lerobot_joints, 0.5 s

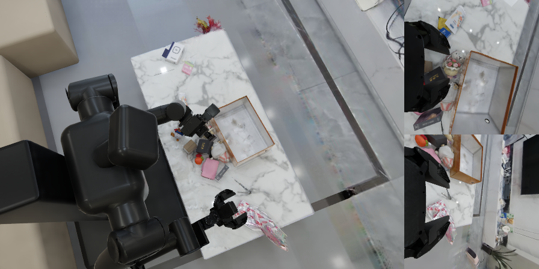R joints 33 -8 -3 -138 -5 48 5, 366 -238 202, 79 9 -61, 13 -99 2, 82. L joints 5 1 -6 -110 62 62 68, 358 152 99, 33 11 -94, 34 -94 1, 72. Camera 179 -232 1457, 11 26 -96, 93 -36 0
{"right_j1.pos": 33.0, "right_j2.pos": -7.9, "right_j3.pos": -3.0, "right_j4.pos": -138.3, "right_j5.pos": -4.5, "right_j6.pos": 47.5, "right_j7.pos": 4.9, "right_grip.pos": 100, "left_j1.pos": 5.3, "left_j2.pos": 1.5, "left_j3.pos": -6.0, "left_j4.pos": -110.1, "left_j5.pos": 62.3, "left_j6.pos": 62.0, "left_j7.pos": 67.8, "left_grip.pos": 88}

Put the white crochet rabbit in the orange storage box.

{"right_j1.pos": 33.0, "right_j2.pos": -7.9, "right_j3.pos": -3.0, "right_j4.pos": -138.3, "right_j5.pos": -4.5, "right_j6.pos": 47.5, "right_j7.pos": 4.9, "right_grip.pos": 100, "left_j1.pos": 2.6, "left_j2.pos": 1.4, "left_j3.pos": -7.4, "left_j4.pos": -105.2, "left_j5.pos": 65.5, "left_j6.pos": 59.1, "left_j7.pos": 71.7, "left_grip.pos": 87}
